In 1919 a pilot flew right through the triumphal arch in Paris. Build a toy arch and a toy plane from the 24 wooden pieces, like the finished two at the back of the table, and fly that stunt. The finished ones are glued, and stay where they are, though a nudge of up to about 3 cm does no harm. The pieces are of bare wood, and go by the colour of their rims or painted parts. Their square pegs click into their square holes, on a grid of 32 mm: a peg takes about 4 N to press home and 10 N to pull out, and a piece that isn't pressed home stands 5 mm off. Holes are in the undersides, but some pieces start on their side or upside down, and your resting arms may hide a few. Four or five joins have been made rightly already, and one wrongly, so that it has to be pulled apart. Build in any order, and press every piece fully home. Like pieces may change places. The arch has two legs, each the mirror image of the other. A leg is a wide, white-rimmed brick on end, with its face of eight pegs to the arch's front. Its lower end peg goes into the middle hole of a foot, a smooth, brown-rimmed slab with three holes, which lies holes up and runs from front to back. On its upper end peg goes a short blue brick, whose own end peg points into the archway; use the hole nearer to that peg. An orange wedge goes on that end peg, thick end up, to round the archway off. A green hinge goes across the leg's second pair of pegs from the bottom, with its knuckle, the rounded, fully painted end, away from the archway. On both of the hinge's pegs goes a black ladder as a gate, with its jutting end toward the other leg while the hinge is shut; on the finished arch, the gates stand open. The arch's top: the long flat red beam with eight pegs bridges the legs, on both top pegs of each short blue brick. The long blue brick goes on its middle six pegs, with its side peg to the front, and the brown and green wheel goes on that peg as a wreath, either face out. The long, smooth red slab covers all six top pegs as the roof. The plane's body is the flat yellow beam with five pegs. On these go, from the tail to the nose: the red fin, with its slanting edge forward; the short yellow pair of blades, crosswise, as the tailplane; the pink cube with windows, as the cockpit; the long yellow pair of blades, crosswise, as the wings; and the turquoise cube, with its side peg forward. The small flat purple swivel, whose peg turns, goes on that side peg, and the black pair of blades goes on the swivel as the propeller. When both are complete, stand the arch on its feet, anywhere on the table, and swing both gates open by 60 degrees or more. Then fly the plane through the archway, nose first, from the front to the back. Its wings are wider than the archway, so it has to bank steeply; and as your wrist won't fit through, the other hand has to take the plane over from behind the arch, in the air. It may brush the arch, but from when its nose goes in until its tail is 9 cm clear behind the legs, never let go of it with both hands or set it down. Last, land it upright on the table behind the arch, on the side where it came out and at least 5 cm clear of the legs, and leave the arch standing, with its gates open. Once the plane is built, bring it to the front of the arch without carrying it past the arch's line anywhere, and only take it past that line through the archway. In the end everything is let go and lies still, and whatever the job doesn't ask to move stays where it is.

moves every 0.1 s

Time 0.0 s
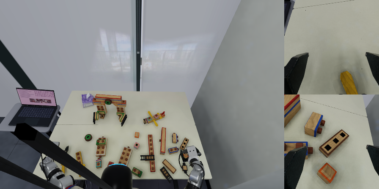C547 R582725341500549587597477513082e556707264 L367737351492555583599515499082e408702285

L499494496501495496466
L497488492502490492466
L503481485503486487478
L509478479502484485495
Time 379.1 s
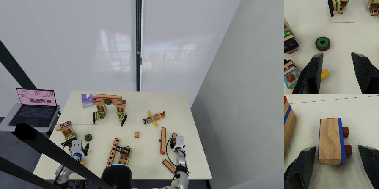C547 R571745364509552585599501488058e553707285 L414714345498551586600501502040e406707270

R498508504
R498506502500500499460
R498504501500500499460
R497503501500499500460
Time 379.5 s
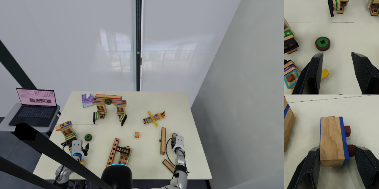C547 R571746365510552585599501488043e551707286 L414714345498551586600501502040e406707270

R497503500500499500460
R497503500500499500460
R497503500499500500460
R498503500
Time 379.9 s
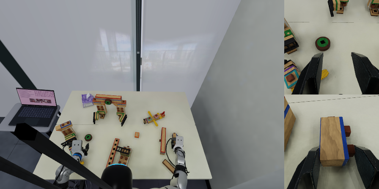C547 R571746366510551585599500488043e551708286 L414714345498551586600501502040e406707270

R498503500
R498502500
R499502499
R499502499
R499502499
R499502499
R499502499
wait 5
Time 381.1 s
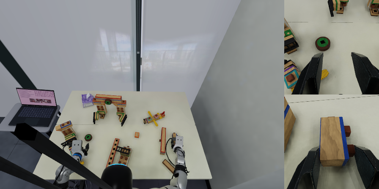C547 R571746366510551585599500488043e551707286 L414714345498551586600501502040e406707270

R499495499 L509499504500504496521
R499489500 L518498507499509491521
R498478500500499501490 L526498509499513487513
R499468501 L529500508498514485500
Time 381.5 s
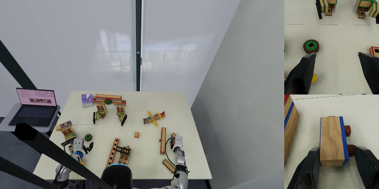C547 R569745364508555583599501489043e553706285 L421713347512550585599490491061e406707272

R489460505504496504490 L528500507498513486500
R478457509505493508490 L526500506498512486500
R475461508505492509490 L522500505498510488500
R471466506504491510490 L522499504499510488500
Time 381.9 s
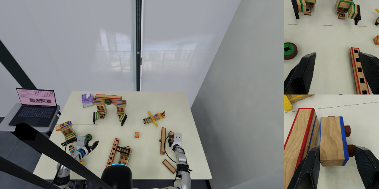C547 R561737365497556583599510497043e555703284 L429713349531548582594475479061e407707276

R467466507505490511490 L523498503499511488500
R469470506504490511490 L521498503499510489500
R467469504505489511490 L521498503499510489500
R466470503505489512490 L522498503499510488500
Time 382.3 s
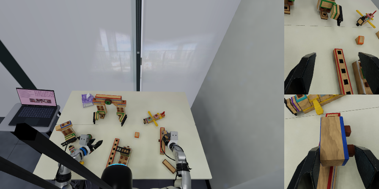C547 R549732365479555581597523509043e556702284 L437712350548543576587462467061e408707278

R470471503505490510490 L519498503499509490500
R469472501504490511490 L520496502499510490500
R466471500505489512490 L522496502499511489500
R471473500505490511490 L519497501499509490500
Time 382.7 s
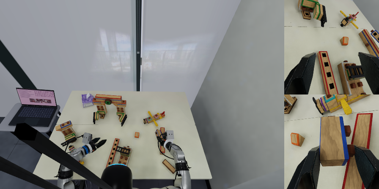C547 R537727363462552576591536521043e555702285 L444710350562537570577451458061e409708281

R470473499505489512490 L519497501499510489500
R467472497505488513490 L521495500499511488500
R472474498505490511490 L518496500500509490500
R471474496505490512490 L519496499499510490500
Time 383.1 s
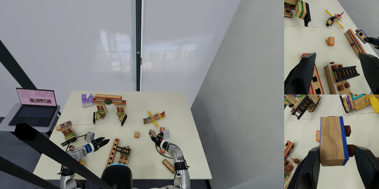C547 R526724361445546570582547533043e555702286 L451709350573529562564441451061e411709284

R469472495504489514490 L522494499499512488500
R474474496504491512490 L518495500499510490500
R474473495505490513490 L519497499499510490500
R471473492505488514490 L522496497499512488500
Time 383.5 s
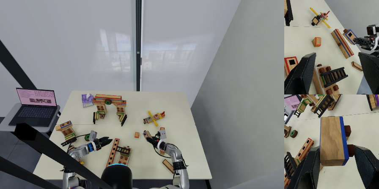C547 R516719358431537562570558542043e554703287 L457707350583519552550433445061e413709287

R477475495505491512490 L519496498499510490500
R477475493504490512490e494505506 L519497497499511490500
R474474491503489515490 L523496496499513489500
R470471488504486518490 L529496495498516487500
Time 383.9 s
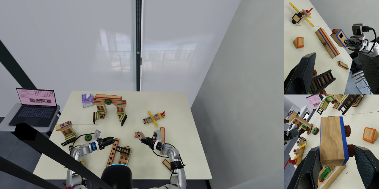C547 R506715353418526551553568551043e551706289 L464706349591507540532426440061e416710290

R473470488504487518490 L531498494497516486500
R474471488503487519490 L535500493497516488500
R478475490503489518490 L536500494498515489500
R485480494503492515490 L531499495499512493500
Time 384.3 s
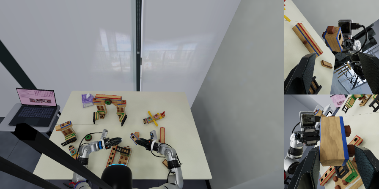C547 R496709348407508537530577557043e549708290 L475705347597494524509421440061e421712295

R487482495502493515490 L518500497499507496500
R487482496502493515490 L508499498500503499500
R489483496502494514490 L504498499
R493489499503496512490 L504497499
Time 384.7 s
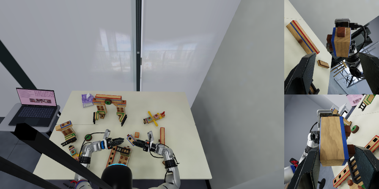C547 R491707345404495528512581557043e546710292 L478706346597492521506420440061e423712296

R495494500503497510490 L504497498
R497498502503498508490 L504497498
R498499502503499506490 L504497498
R498499502503500506490 L503497499
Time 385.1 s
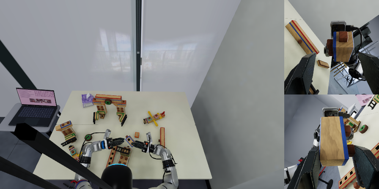C547 R488708344404486523502582557043e544712292 L478706346598492520506420440061e423712297

R498498502503499506490 L502498499
R499499503502500505490
R501498504502501503490
R501494504504502502490
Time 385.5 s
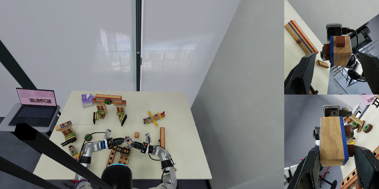C547 R487710343404482522497582557043e542713292 L479705346598492520506421439061e423712297

R502493504504502501490
R502493504504502501490
R503493504503501501490
R503493504503501501490
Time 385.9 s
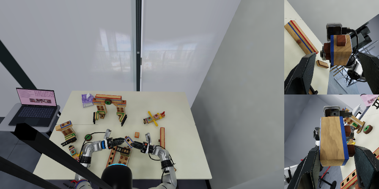C547 R487709344404481522497582558043e542713292 L479705346598492520505421439061e423712297

R502495503
R502496503
R501497502
R501498501
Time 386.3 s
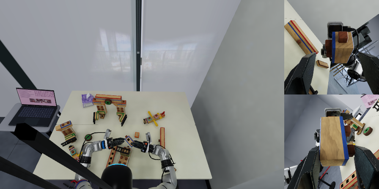C547 R487708344404481522497581559043e542713293 L479705346598492520505421439061e423712297

hold
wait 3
L507498501500501500500
L513497502500502500500
L516497502500502499500
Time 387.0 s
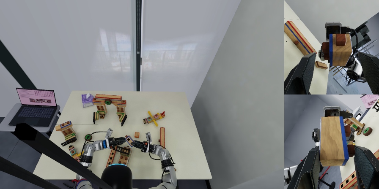C547 R488708344404481522497581559043e543713293 L482704346598491518504421439061e425712298

L513500502
L510501502
L509500503
L508499502
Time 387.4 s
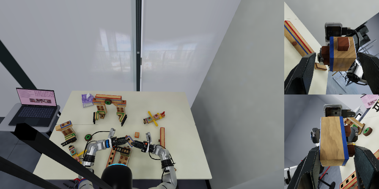C547 R488708344404481522497581559043e543713293 L486704346598491517503421439061e427712299

L508499502
L507500503
L507499502
L504500502500500501460
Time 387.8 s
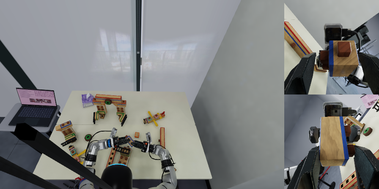C547 R488708344404481522497581559043e543713293 L488703347598491517503421439061e429713300

L502501501500500501460
L501501501500500500460
L500501500500500500460
L500501500500500500460
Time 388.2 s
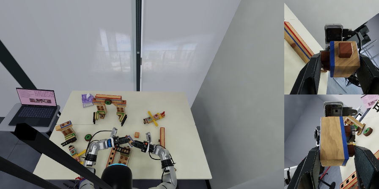C547 R488708344404480522497581559043e543713293 L488703347598491517504421439043e429712300

L500501500500500500460
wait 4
R499500500500500500520
R499500500500500500520
R499500500500500500517
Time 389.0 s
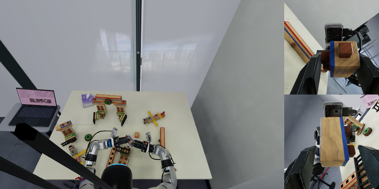C547 R488708345404481522497581559059e543713293 L488704347598491517504421439043e429712300

hold
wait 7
R505501498
R510502497
R516504496
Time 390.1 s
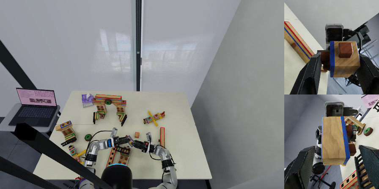C547 R489708344404480521496580559060e543713292 L488704347598491517504421439043e429712300

R520506496
R516507498
R515506498
R514506498
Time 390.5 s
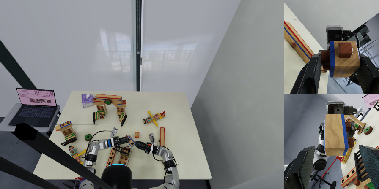C547 R494708343405479521495580560060e545712291 L488704347598491517504421439043e429712300

R515507498
R513506498
R512506499
R512506499
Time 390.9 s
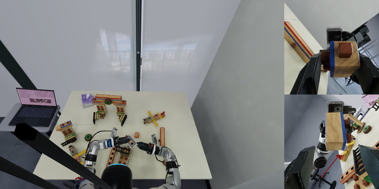C547 R497709342405479521495580560060e547711290 L488704347598491517504421439043e429712300

R512506499
R511506499
R508505500
R505505500
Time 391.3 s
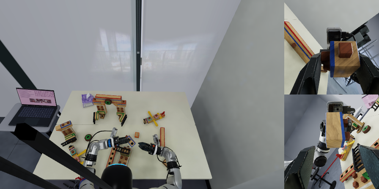C547 R499710341405479521495580560060e547710289 L488704347598491517504421439043e429712300

R504505500
R504505500
R504504500
R503503500
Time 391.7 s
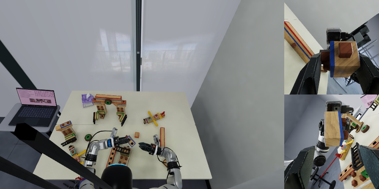C547 R500710341405480522496580559060e548710289 L488704347598491517504421439043e429712300

R502502500
hold
hold
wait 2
R506499504499504496500
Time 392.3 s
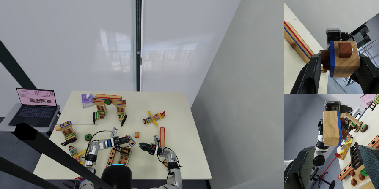C547 R500711341405480522497581559060e548710289 L488704347598491517504421439043e429712300

R511499507499509492500
R517499508499512488500
R519498508499513487500
R521499508499513486500 L510498499503501506490
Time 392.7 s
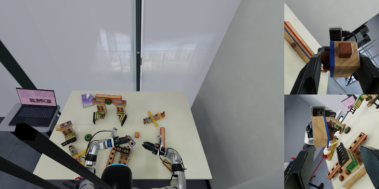C547 R507713344407497537520581556060e552708285 L489704347598492518504421439043e429712301

R522499508499513486500 L520497498506502511490
R523499507500513485500 L529500496508503516490
R524500506500513485500 L531506497509502518490
R525501504500513485500 L529513499510500520490
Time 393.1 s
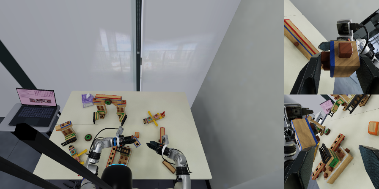C547 R515714346414513550541576550060e555705281 L497703346599504515513427433043e432710304

R526500504500513485500 L527516501510498521490
R527500503500513484500 L525519503510497520490
R528499503501513484500 L524521505511496520490
R529499501501514484500 L521524507511495520490
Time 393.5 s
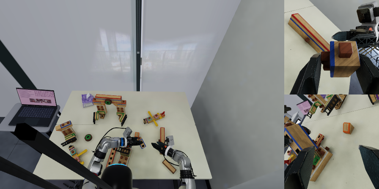C547 R527716347430532563565565539060e559700275 L507710347594527519532442425043e439709306

R530497501501514485500 L520524509512494519490
R531495500501514485500 L518525510513493518490
R532495500501513484500 L517525511514492518490
R532495499501513484500 L516525511515492518490
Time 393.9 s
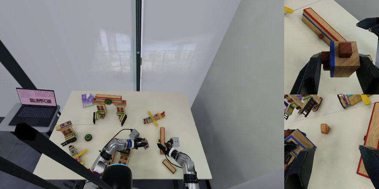C547 R538717346448545573582551527060e561697270 L513719349585543530548460421043e444709307

R533494498502514483500e501497489 L516525511515492517490
R534493497502514483500e501498489 L515526511516492516490
R535494496501514483500 L514527511516492516490
R537495494500515482500 L512531509517492515490
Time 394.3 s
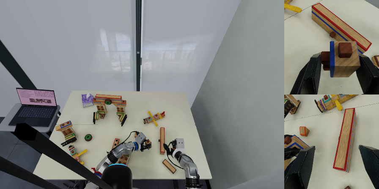C547 R549715344469553579593534513060e561696266 L519728352574551544559483421043e450711306

R536494493501514483500 L512534508517493513490
R525494495501510488500 L507525506513495509490
R523493496501509488500 L503511505509497505490
R523495495500509489500 L500502504505499503490
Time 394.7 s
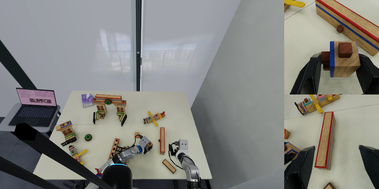C547 R558714342487556582598520502060e561694263 L521736353567552554564498423043e453713304

R524496493500509488500 L501500502503500502490
R517496496501506492500
R514498496501505493500 L501498501
R514500496500506494500 L501498501
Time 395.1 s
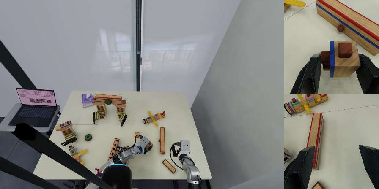C547 R563713341497556583599511496060e561694262 L521736353566552554564499423043e454713304

R514501495500506494500 L501498501
R513501496500506495500
R513502496500505495500
R513501496500505495500
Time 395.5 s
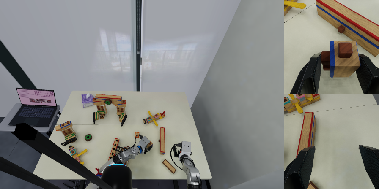C547 R566713340503557582599506491060e561694261 L521736354566552555564500423043e454713304

R513501496501505495500
R510500497501504496500
R507500498501503497500
R505499498
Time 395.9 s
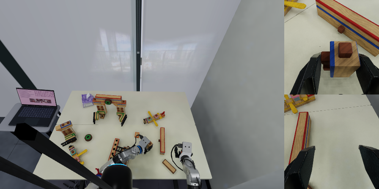C547 R568713339508556583599503488060e561695260 L521736354566552555564500423043e454713304

R504500498
R504500498
R504501499
R503500499
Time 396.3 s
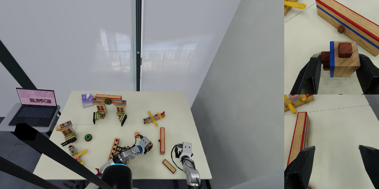C547 R568713339509556583599502488060e561695259 L521736354566552555564500423043e454713304

R502500499
hold
hold
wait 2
L500504500
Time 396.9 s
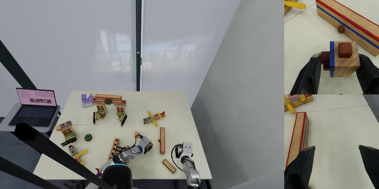C547 R569713338510556583599501487060e561695259 L521736354566552555564500423043e454713304

L500508500
L500510500
L500511499
L500511499
